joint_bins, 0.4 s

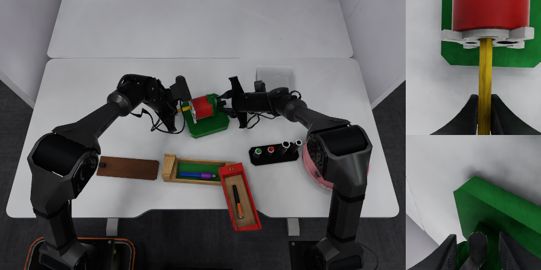R joints 15 128 -80 76 33 12, 473 -66 67, 37 65 -66, -73 -24 -64, 37. L joints -20 120 -87 -12 46 57, 422 91 99, 22 -24 -95, -94 -32 -13, 10. Camera -4 -4 876, 41 0 -91, 0 -100 0

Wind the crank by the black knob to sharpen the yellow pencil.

128 128 128 128 128 128 97 128 128 128 128 128 128 0
